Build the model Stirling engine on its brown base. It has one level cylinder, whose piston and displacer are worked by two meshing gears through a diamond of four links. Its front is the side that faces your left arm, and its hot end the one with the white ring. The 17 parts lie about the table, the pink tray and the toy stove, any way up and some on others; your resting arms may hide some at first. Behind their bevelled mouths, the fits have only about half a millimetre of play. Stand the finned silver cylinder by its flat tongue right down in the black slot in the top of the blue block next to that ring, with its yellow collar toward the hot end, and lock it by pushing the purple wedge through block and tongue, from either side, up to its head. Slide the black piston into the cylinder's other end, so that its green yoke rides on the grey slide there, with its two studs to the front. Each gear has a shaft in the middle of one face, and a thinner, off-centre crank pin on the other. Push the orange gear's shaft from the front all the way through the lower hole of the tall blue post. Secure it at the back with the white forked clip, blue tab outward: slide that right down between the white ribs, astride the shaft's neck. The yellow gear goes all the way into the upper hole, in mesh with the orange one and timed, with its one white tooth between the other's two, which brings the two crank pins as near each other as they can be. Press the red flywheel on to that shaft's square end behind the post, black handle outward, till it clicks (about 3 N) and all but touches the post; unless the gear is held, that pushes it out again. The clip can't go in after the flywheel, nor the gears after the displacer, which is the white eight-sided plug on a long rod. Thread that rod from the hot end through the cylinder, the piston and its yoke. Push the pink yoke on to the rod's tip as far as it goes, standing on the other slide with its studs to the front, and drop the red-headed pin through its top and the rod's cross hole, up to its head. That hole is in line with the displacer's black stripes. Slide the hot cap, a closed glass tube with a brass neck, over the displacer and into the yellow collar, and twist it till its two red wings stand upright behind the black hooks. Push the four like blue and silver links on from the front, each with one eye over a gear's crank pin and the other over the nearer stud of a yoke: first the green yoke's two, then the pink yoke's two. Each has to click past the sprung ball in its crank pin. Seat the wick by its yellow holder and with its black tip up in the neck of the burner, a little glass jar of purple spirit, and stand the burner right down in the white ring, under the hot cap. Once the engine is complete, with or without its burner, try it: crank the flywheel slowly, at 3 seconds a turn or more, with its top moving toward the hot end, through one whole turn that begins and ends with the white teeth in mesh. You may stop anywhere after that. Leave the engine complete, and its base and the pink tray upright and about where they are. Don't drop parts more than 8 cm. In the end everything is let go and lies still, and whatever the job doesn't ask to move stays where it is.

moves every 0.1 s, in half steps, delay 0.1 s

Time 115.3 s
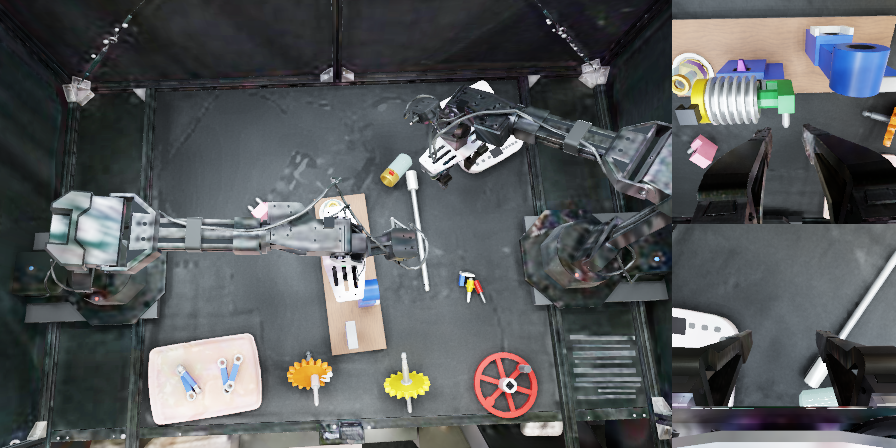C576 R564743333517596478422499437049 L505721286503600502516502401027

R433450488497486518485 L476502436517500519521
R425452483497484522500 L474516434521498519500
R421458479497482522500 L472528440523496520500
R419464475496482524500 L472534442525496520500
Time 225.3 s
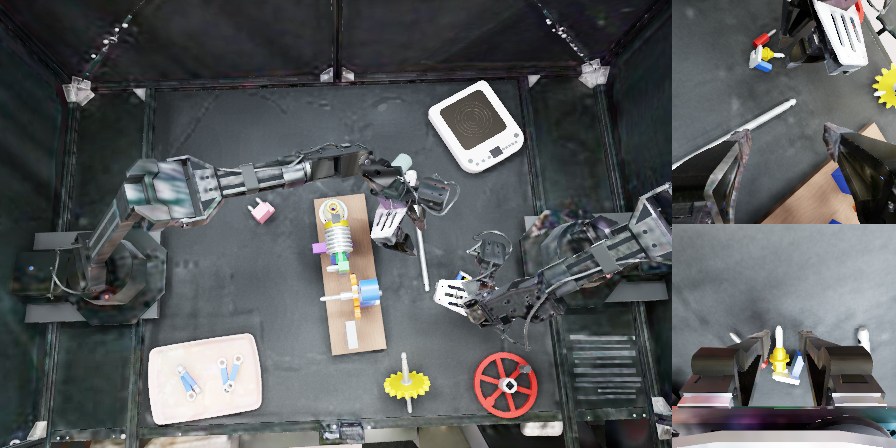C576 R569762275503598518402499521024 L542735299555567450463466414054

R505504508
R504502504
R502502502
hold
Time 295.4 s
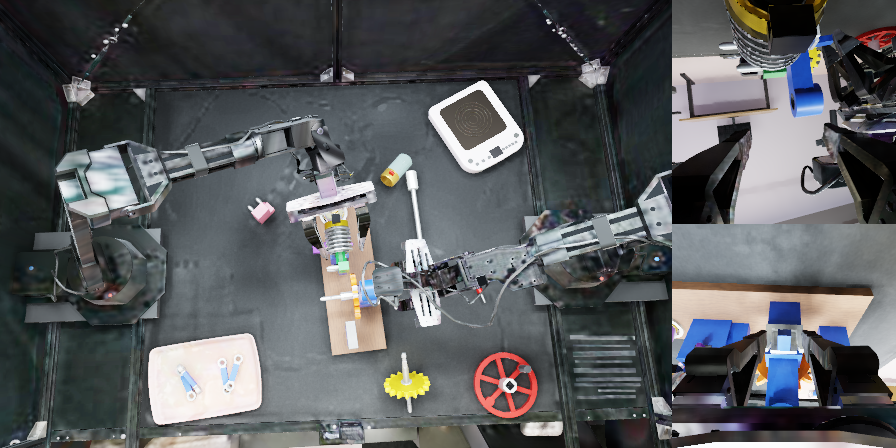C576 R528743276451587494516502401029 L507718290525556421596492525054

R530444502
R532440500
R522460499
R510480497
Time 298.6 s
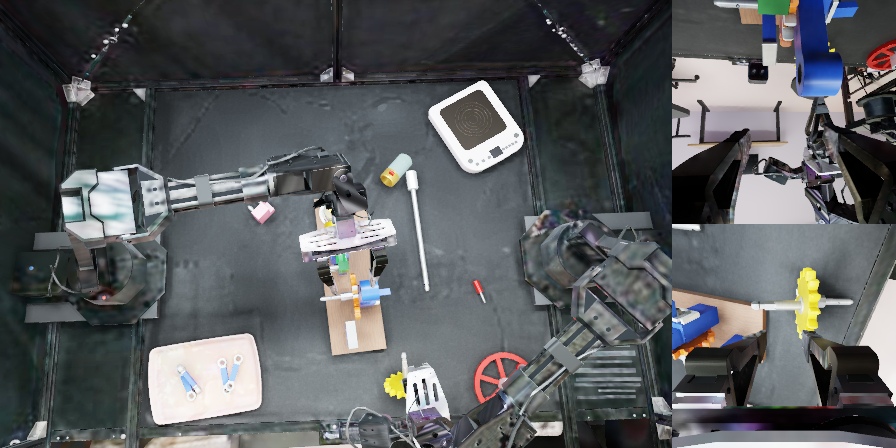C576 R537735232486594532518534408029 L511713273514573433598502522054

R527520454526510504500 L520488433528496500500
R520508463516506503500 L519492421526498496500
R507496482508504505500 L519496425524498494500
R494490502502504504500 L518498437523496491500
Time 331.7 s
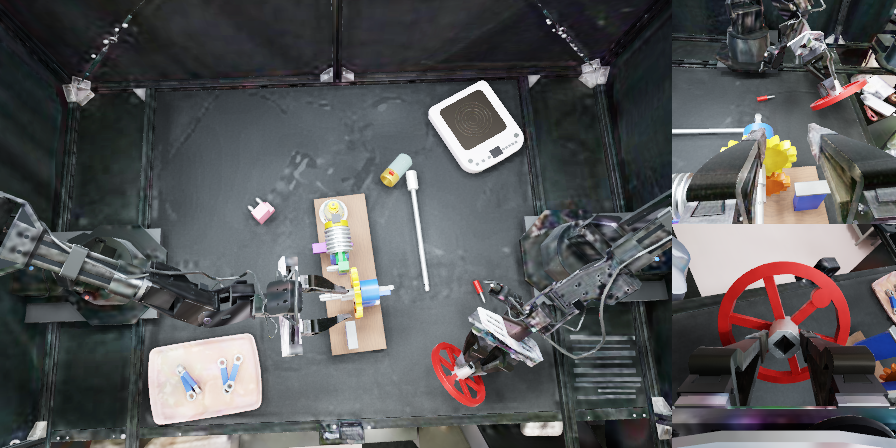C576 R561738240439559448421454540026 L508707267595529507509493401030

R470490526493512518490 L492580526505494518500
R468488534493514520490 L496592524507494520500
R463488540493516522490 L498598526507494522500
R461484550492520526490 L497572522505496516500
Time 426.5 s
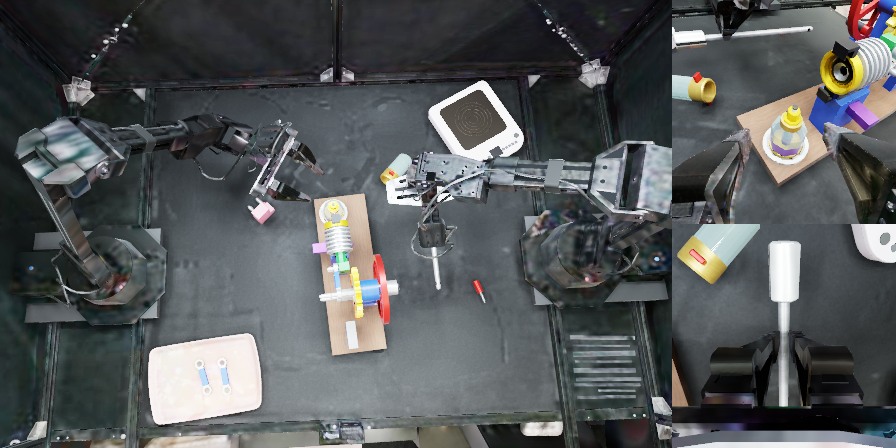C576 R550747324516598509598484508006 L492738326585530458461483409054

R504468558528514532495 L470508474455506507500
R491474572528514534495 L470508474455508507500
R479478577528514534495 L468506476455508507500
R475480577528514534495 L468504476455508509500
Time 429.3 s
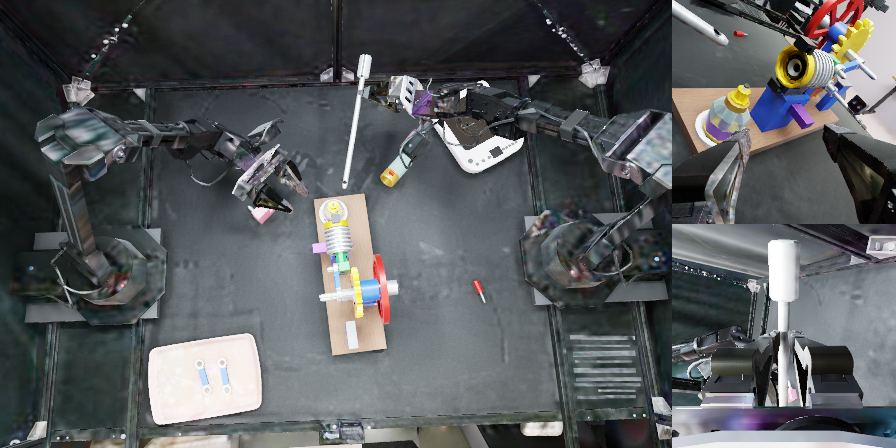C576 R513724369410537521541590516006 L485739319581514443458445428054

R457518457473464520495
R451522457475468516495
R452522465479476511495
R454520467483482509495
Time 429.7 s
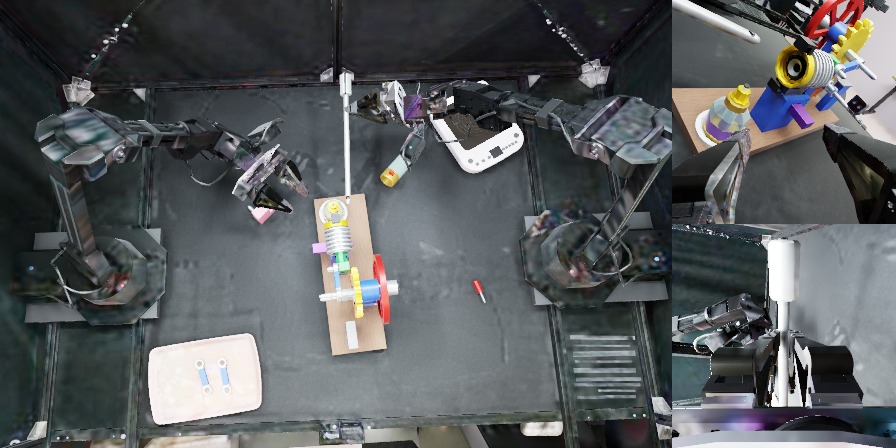C576 R506730362405530497529595509006 L485739319581514443458445428054

R460514467488486507495
R464506472491490507495
R467502478492494505495
R471498484494496504495
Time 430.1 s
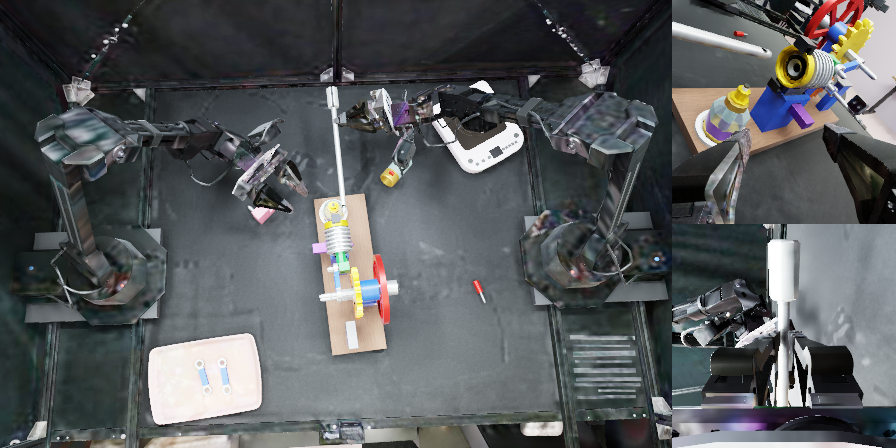C576 R501734358404528490527596506006 L485739319581514443458445428054

R473498486496496504495
R477498486496498504495
R477496486
R477496488
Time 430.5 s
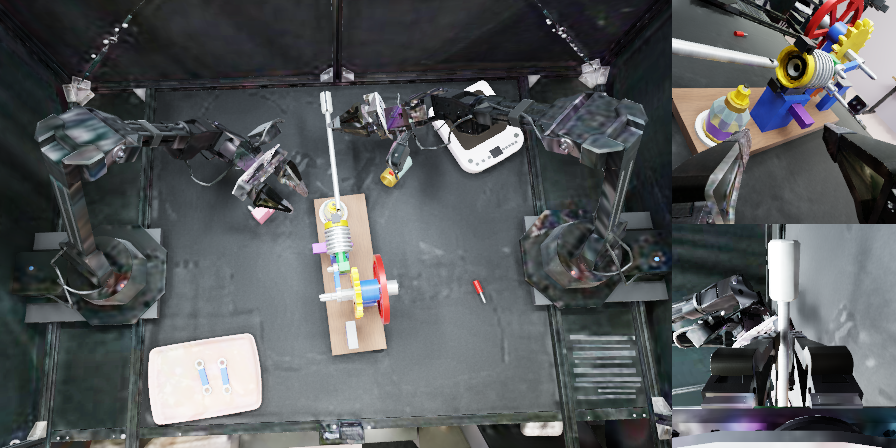C576 R498735357405528489527596505006 L485739319581514443458445428054

R479494489
R484494493
R488492493
R490488495
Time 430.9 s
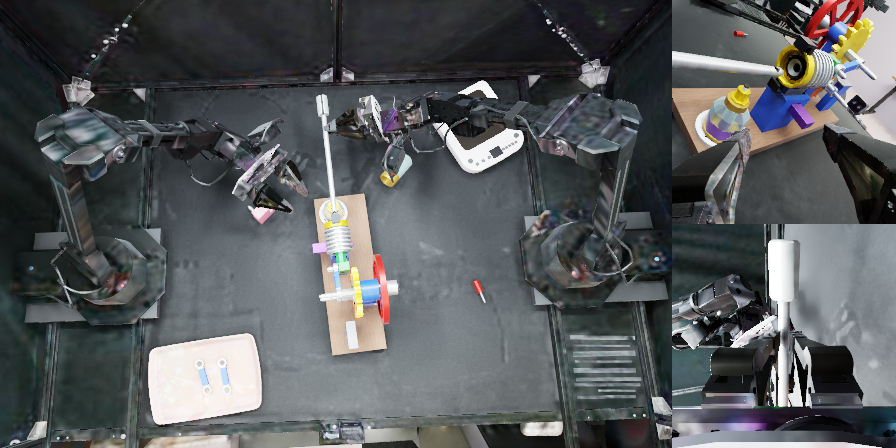C576 R497736356405528488527596504006 L485739319581514443458445428054

R490488495
R490488495
R490488495
R492490493
R496494498
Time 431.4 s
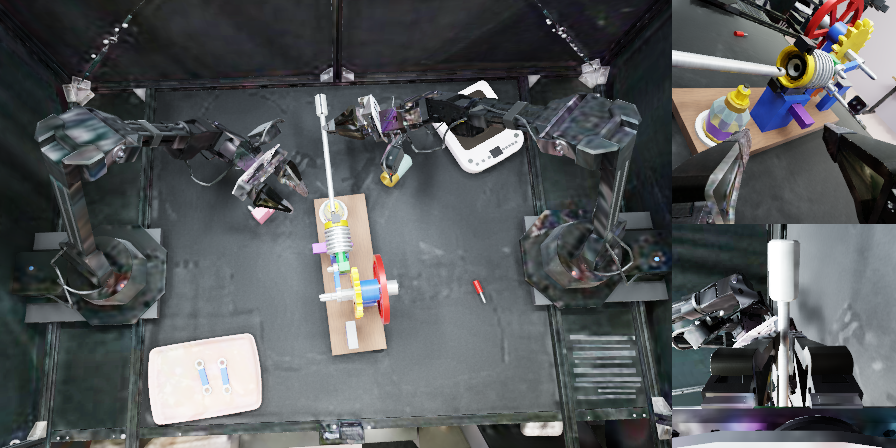C576 R496735355404527488526596505006 L485739319581514443458445428054

R496496498
hold
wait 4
R502498494498498500495
R503498488498496500495
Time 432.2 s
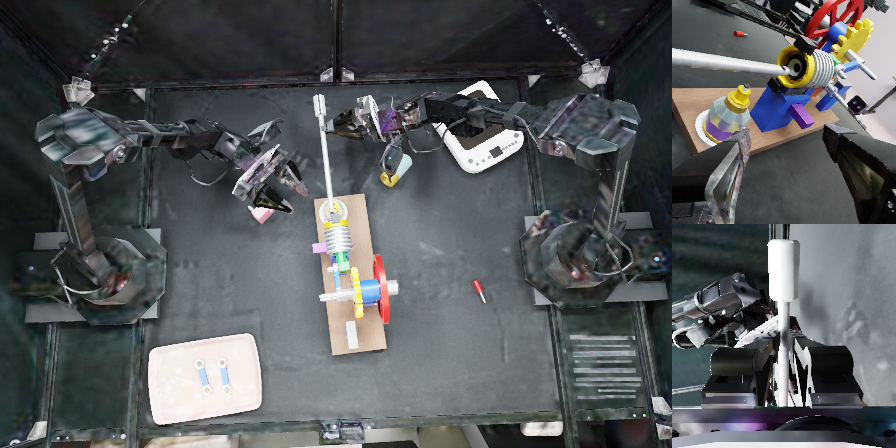C576 R495735355404526488526597504006 L485739319581514443458445428054

R503500484500494500495
R505500486
R505502492
R504502494
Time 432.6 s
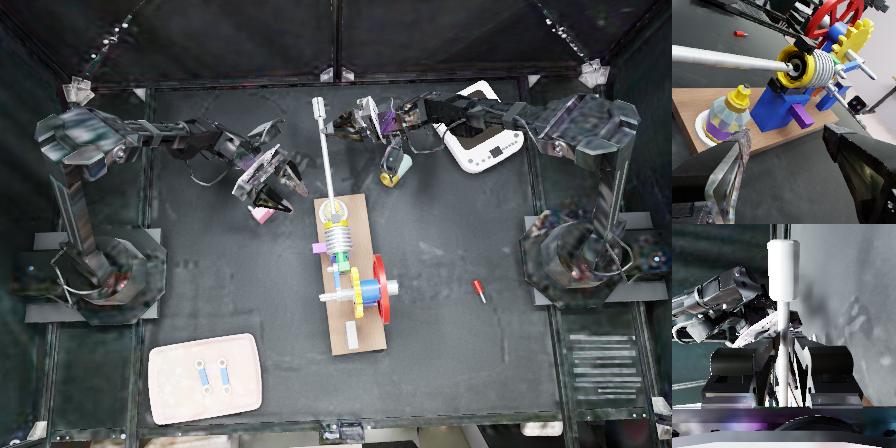C576 R495735353404525485525597504006 L485739319581514443458445428054

R504502496
R504502496
R504502496
R504502496
R504500498
hold
R502496500
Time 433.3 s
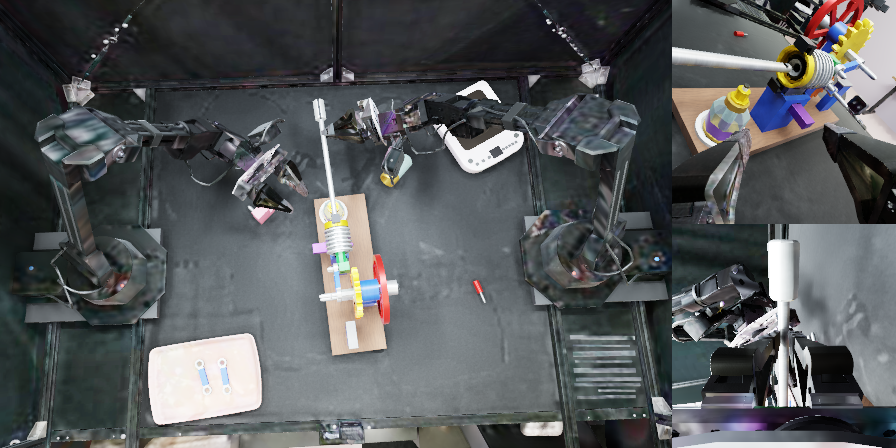C576 R496735353405526485526597504006 L485739319581514443458445428054

hold
hold
hold
hold
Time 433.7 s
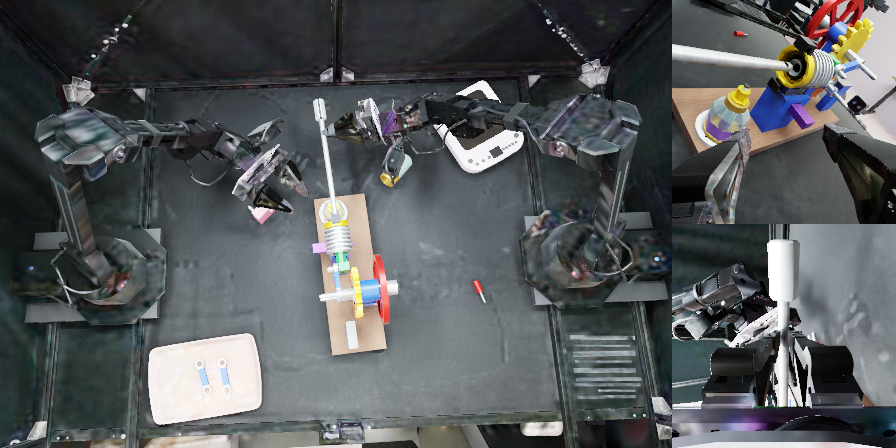C576 R496735353405526485525597504006 L485739319581514443458445428054

hold
R500498498
R500498494
R501500492
R501500490498502500495
R501498486
R501498484
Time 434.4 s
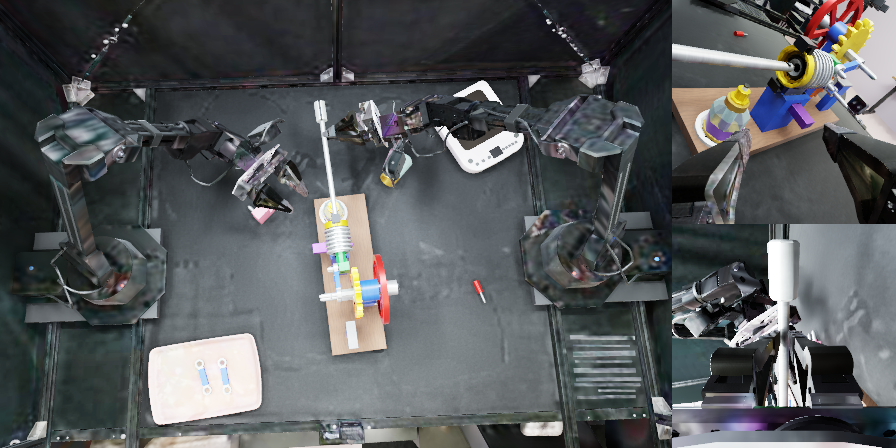C576 R496735351405526485526597504006 L485739319581514443458445428054

R501500486
R501502486
R501500486
R501504484
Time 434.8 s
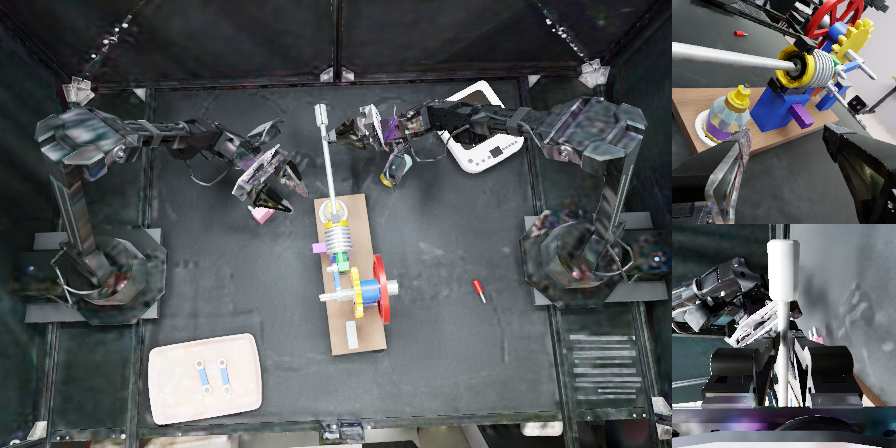C576 R497734349404526486525597504006 L485739319581514443458445428054

R501502482
R501502480
R501502484
R501502482
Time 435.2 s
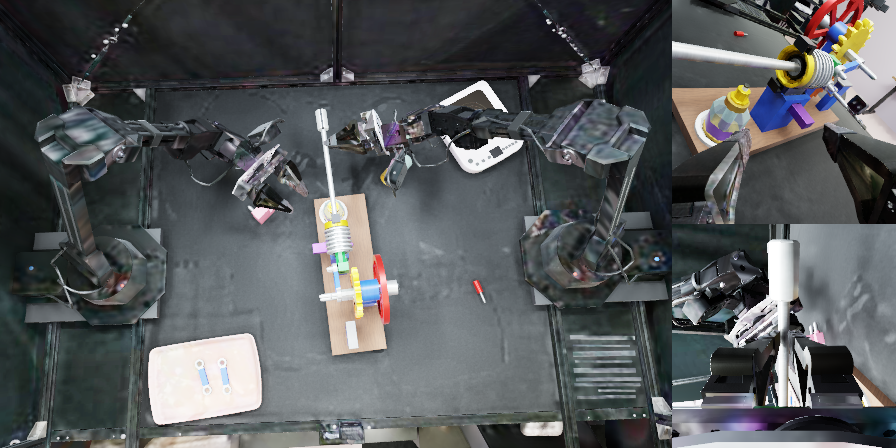C576 R497734346404526486525597504006 L485739319581514443458445428054

R501502484
R501502484
R501504484
R503504484
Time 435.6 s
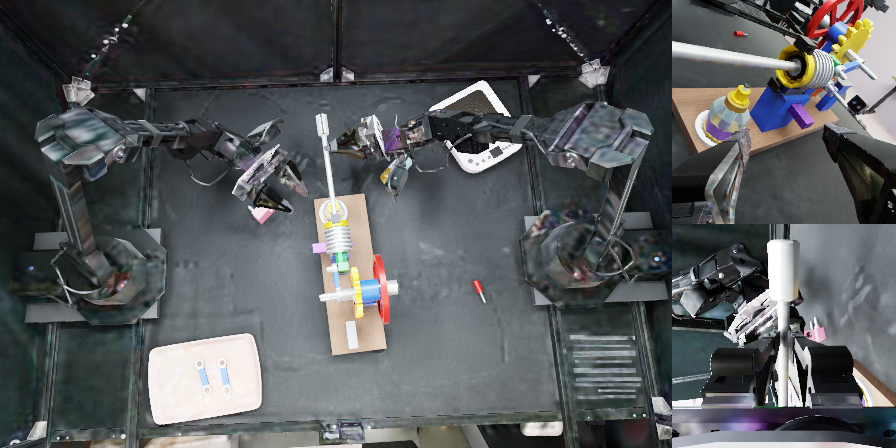C576 R497734344404526486525597504006 L485739319581514443458445428054

R501504482
R501502484
R501504482
R501502484
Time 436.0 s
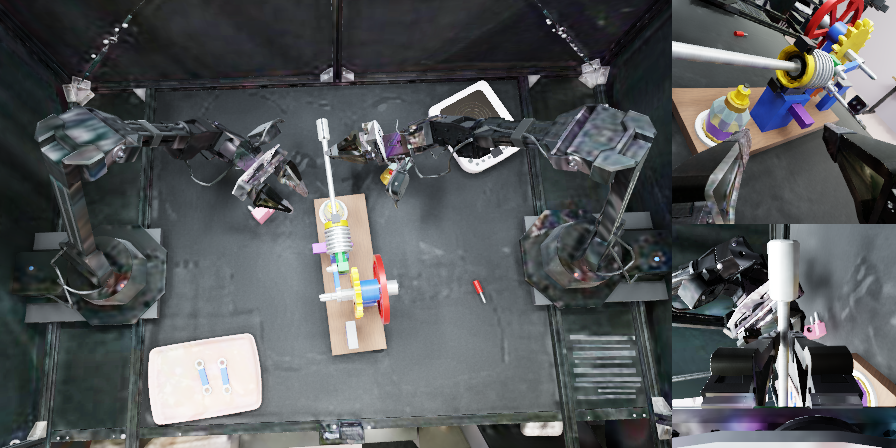C576 R498734341404526486525597504006 L485739319581514443458445428054

R501502490
R500504494
hold
hold
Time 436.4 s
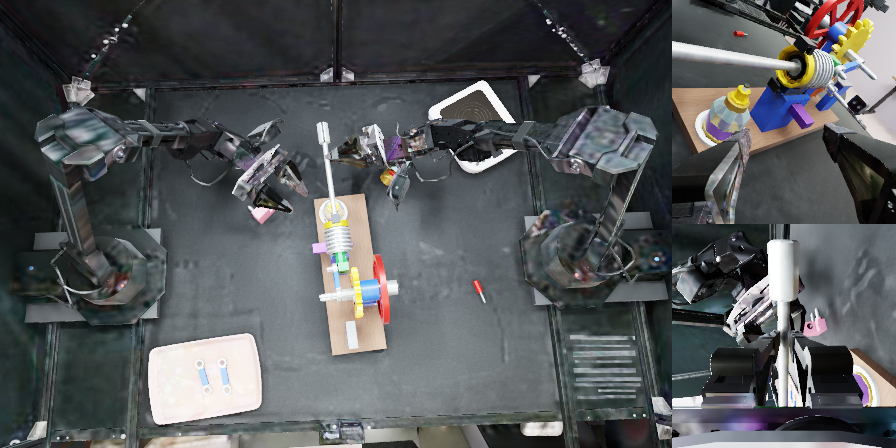C576 R498734340404526486525597504006 L485739319581514443458445428054

R503502480
R505502460
R506502444
R508506440
R508504442
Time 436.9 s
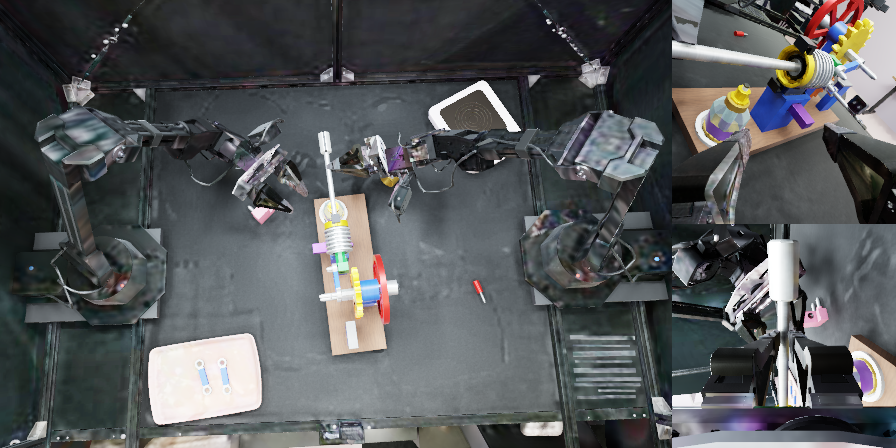C576 R499734333404526486525597505006 L485739319581514443458445428054

R508504444
R507504450
R507504454
R505506460
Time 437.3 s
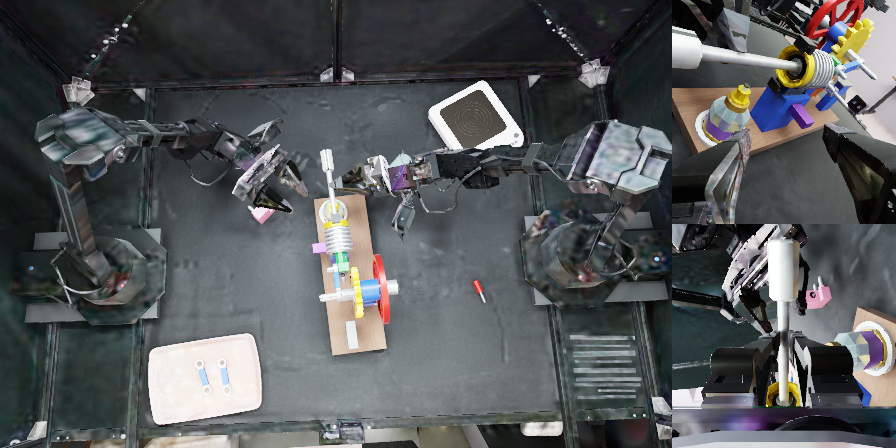C576 R500734324404526486525597504006 L485739319581514443458445428054

R502506474
R501504478
R503504482
R503504478
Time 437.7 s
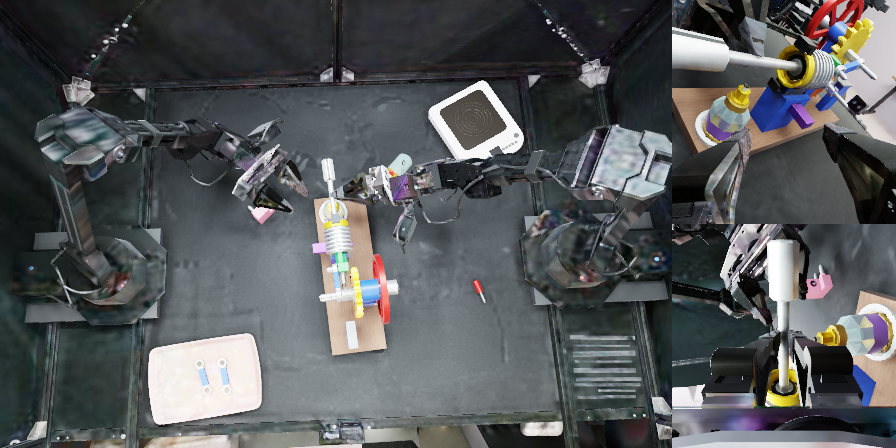C576 R501734320404526486525597504006 L485739319581514443458445428054

R501502478
R501504478
R501504478
R501504484
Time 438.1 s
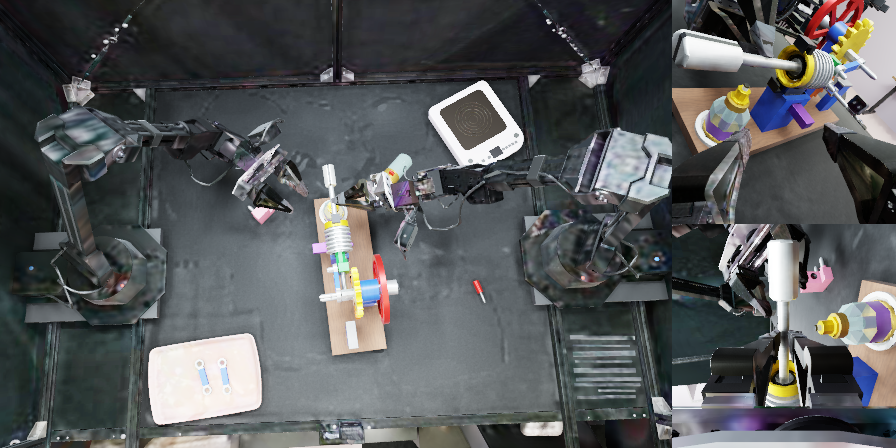C576 R501734317404526486525597504006 L485739319581514443458445428054

R501504492
R500502494
R500502496
hold
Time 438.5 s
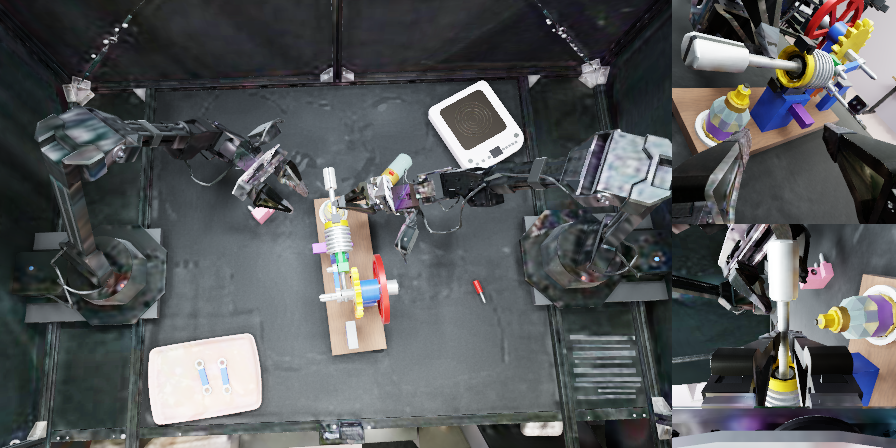C576 R501734316404526486525597504006 L485739319581514443458445428054

R498502496
R498502496
R498502498
R500504498
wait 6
R500502500498500500523
R500504500498500498523
R500502500498500498516
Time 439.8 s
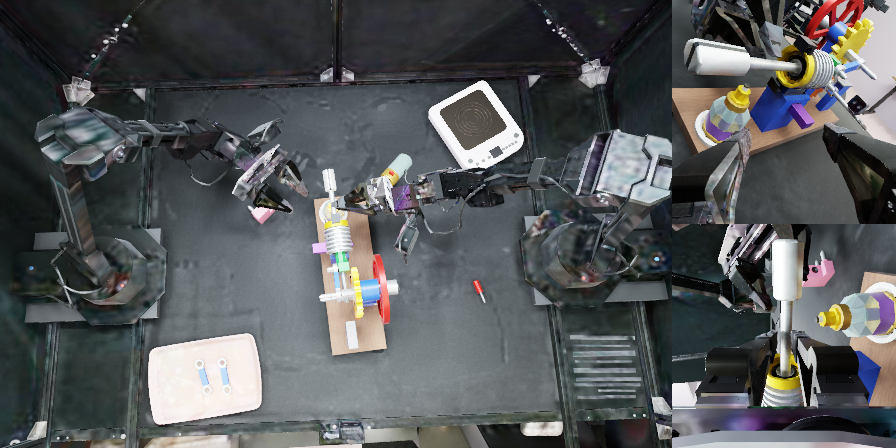C576 R501734315404525485525597504018 L485739319581514443458445428054

hold
hold
hold
hold
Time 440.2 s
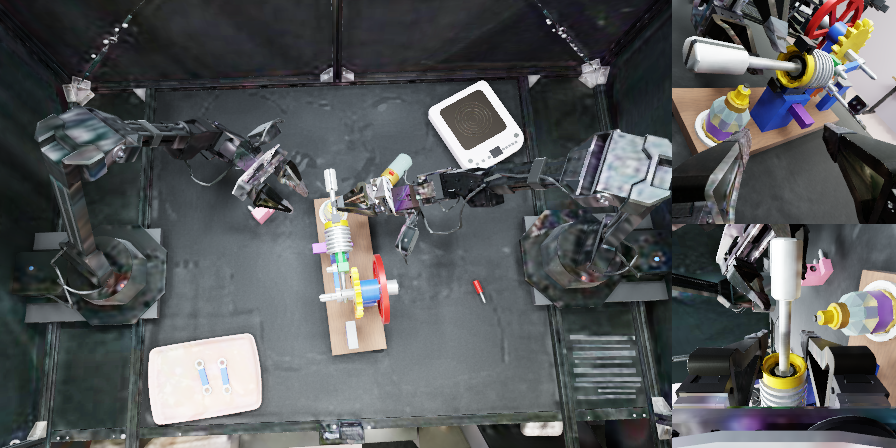C576 R502735315405526485526597503027 L485739319581514443458445428054

R516494505
R530490506
R538488506
R530494508
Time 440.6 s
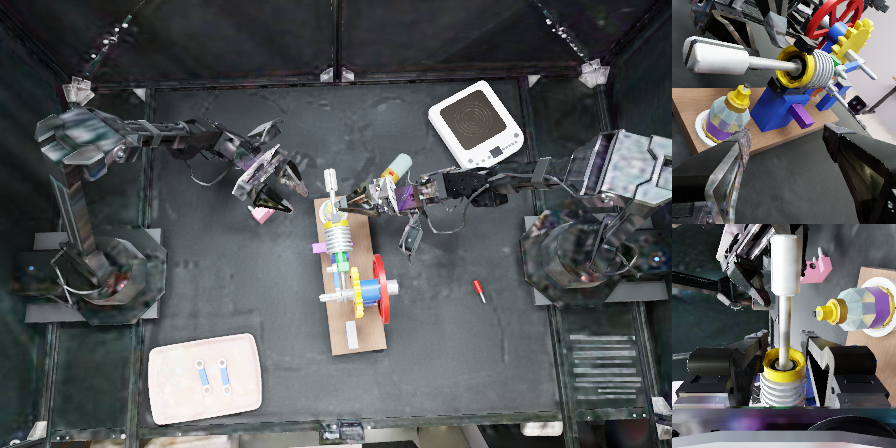C576 R504734315405526484526596504027 L485739319581514443458445428054

R528496508
R526494506
R526494506
R524496506
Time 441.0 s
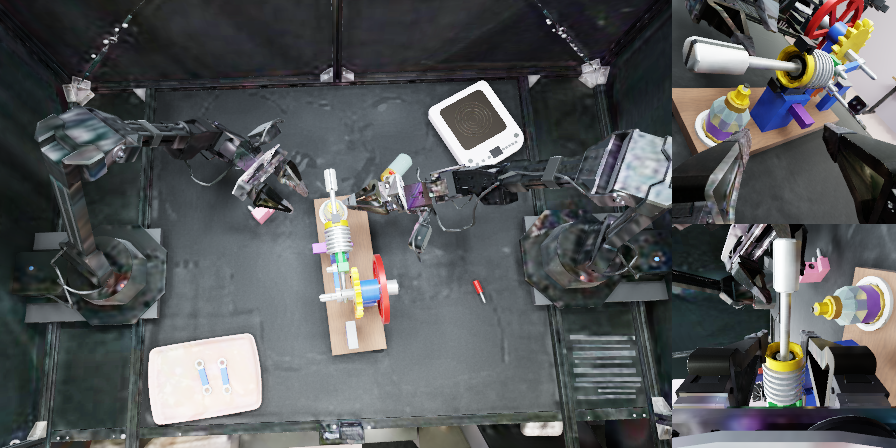C576 R508733316405526484526597504027 L485739319581514443458445428054

R524496504
R524498506
R522498505
R516498505
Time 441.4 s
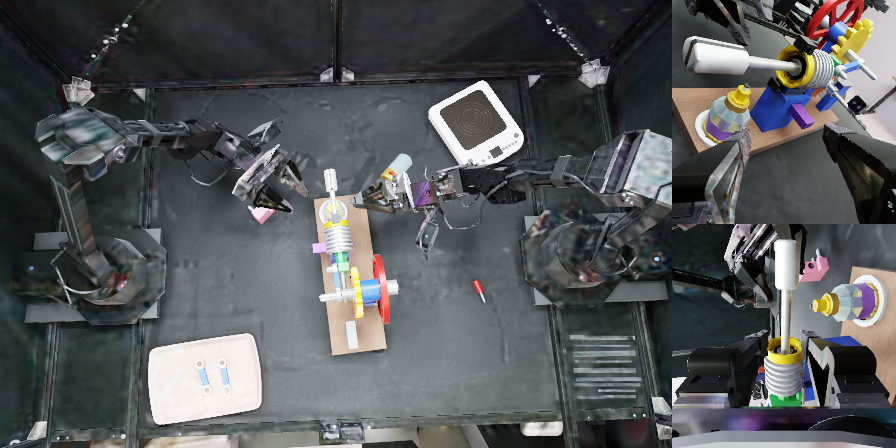C576 R510732316405526484526597504027 L485739319581514443458445428054

R512502503
R508500503
R506502500
R506502500
R506502502
R506502504
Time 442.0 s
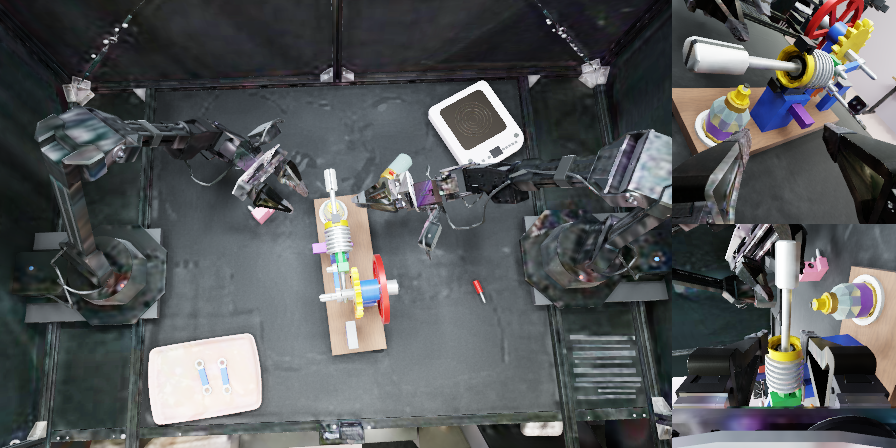C576 R512732316405526484526597504027 L485739319581514443458445428054

hold
hold
hold
hold
L510492527504496498460
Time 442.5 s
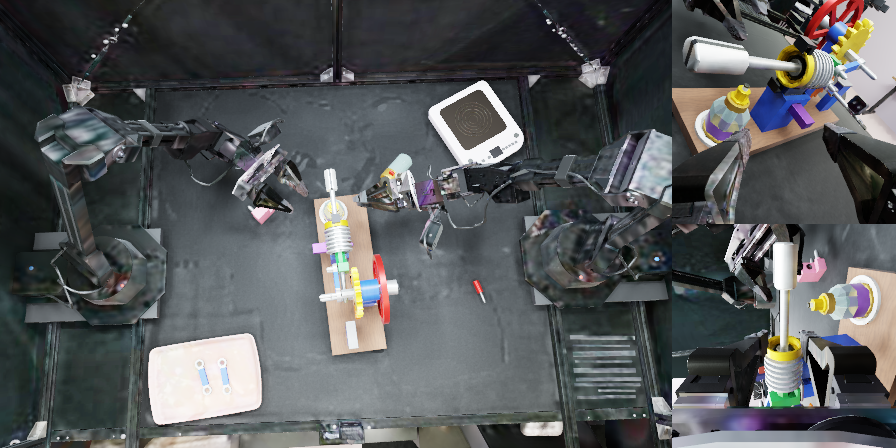C576 R512732317405526485526597503027 L485739319581514443458445428054

L520482555508494497460
L527478576512492495460
L529478582514490493478
L529480580514488493495
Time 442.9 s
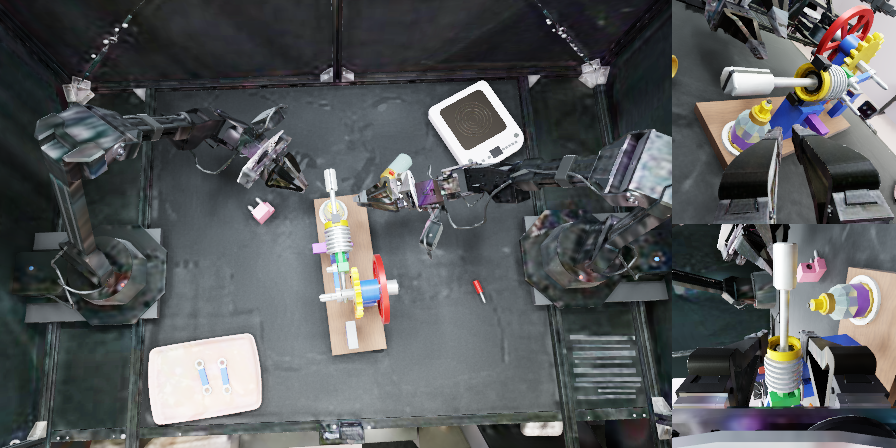C576 R512732317405526485526597503027 L488736327583515446460449424003

L527482576512488495500
L522486564510490497500
L527496542508494497500
L530504524506496496500
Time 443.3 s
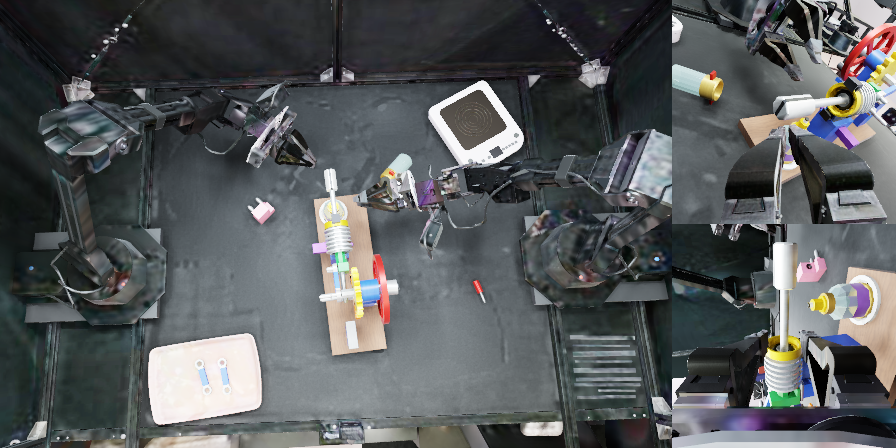C576 R512732317405526485526597503027 L492734338586516451463454419000

L533506510504496496500
L530506504
L526502494
L521500489
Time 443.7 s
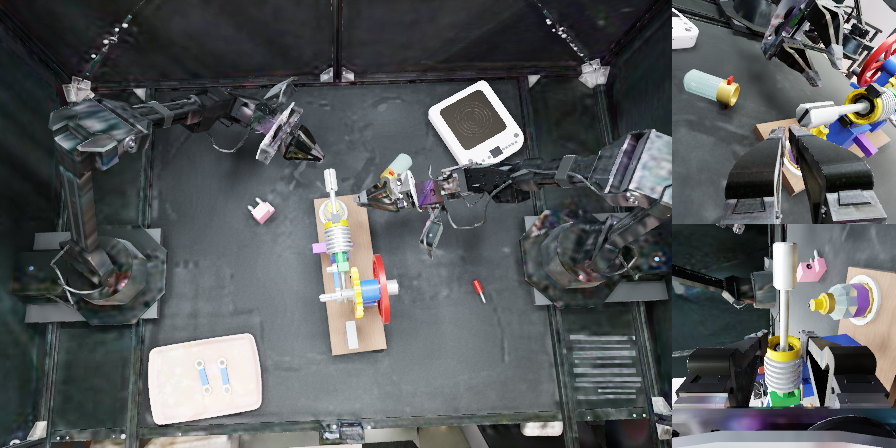C576 R512732317405526485526597503027 L496736340587516454465455418000

L519498489
L519498487
L519498487
L517498489
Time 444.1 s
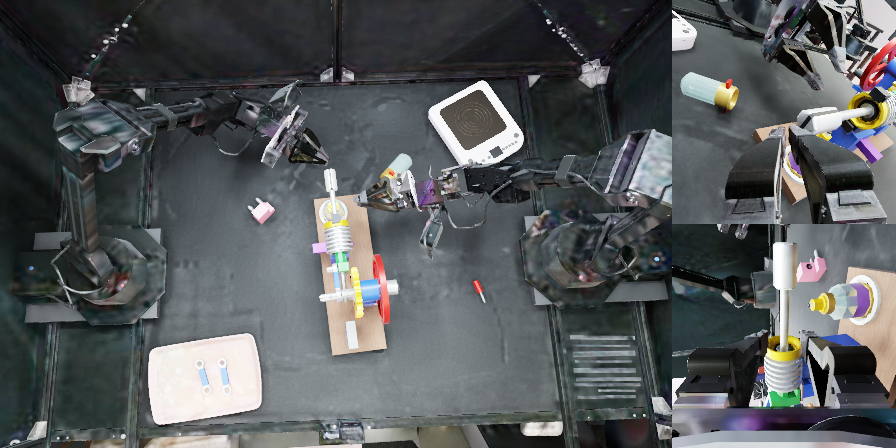C576 R512732317405526485526597503027 L498736339587516454465455418000

L511496493
L508496497
L506498498
L506496498
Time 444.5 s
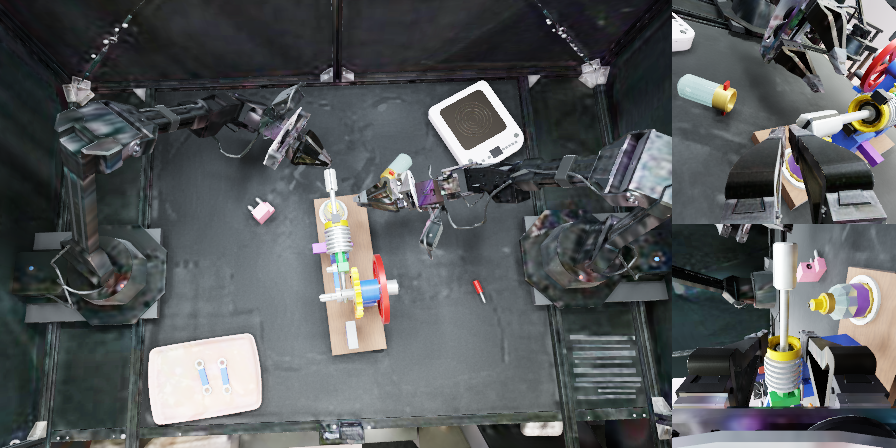C576 R512732317405526485526597503027 L499736338587516454465455418000

L506498498
L506496498
L504498498
hold
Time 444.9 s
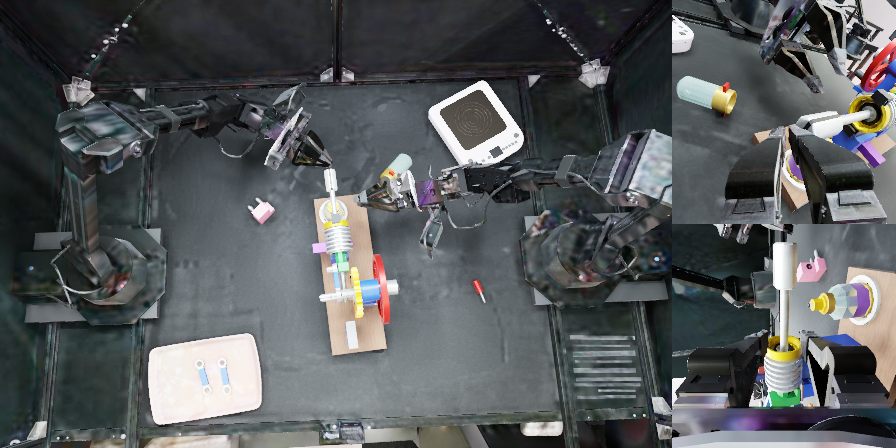C576 R512732317405526485526597503027 L500736338587516454464457417000

hold
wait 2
L500500494
L501500488
L501500486
